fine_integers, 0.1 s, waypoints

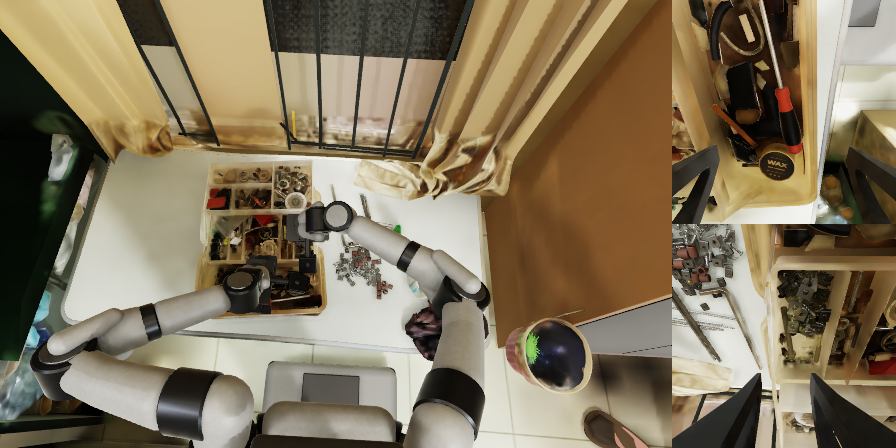R 467 79 208, 26 1 -97, -7 100 -1, 34. L 307 180 204, 1 0 -100, -100 0 -1, 89. Camera 63 1 1220, 39 1 -92, 6 -100 1
46731,7868,20814,-1081,28786,41,3384,30737,18011,20364,-22094,22185,-66,8923

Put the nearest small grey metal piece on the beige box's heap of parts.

done
